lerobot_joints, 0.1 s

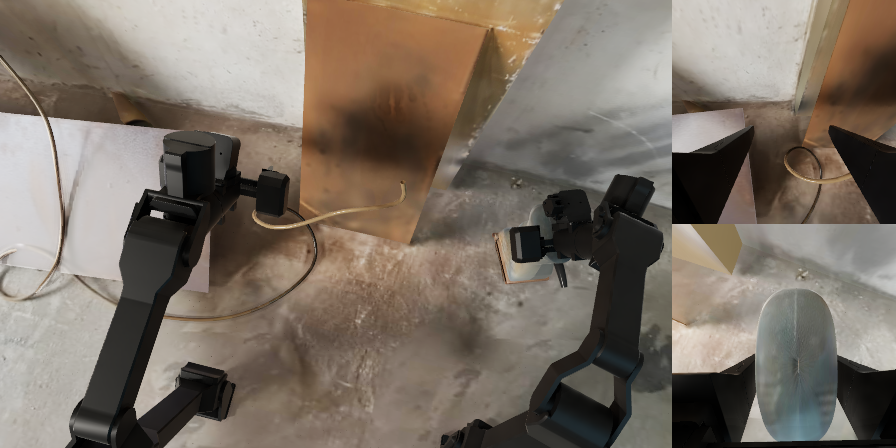R joints -17 107 89 -56 -12 -34, 409 -315 112, 33 13 -94, 32 -95 -2, 58. L joints -1 69 74 -44 1 0, 352 227 284, 78 -2 -63, -1 -100 1, 86. Camera 58 9 912, 34 8 -94, 22 -98 0
{"right_j1.pos": -17.0, "right_j2.pos": 106.9, "right_j3.pos": 89.4, "right_j4.pos": -55.8, "right_j5.pos": -12.5, "right_j6.pos": -33.6, "right_grip.pos": 67, "left_j1.pos": -0.6, "left_j2.pos": 69.4, "left_j3.pos": 74.4, "left_j4.pos": -44.0, "left_j5.pos": 0.5, "left_j6.pos": -0.1, "left_grip.pos": 100}

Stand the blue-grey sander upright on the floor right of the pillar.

{"right_j1.pos": -17.1, "right_j2.pos": 106.9, "right_j3.pos": 89.3, "right_j4.pos": -55.5, "right_j5.pos": -12.5, "right_j6.pos": -33.7, "right_grip.pos": 100, "left_j1.pos": -0.6, "left_j2.pos": 69.4, "left_j3.pos": 74.4, "left_j4.pos": -44.0, "left_j5.pos": 0.5, "left_j6.pos": -0.1, "left_grip.pos": 100}
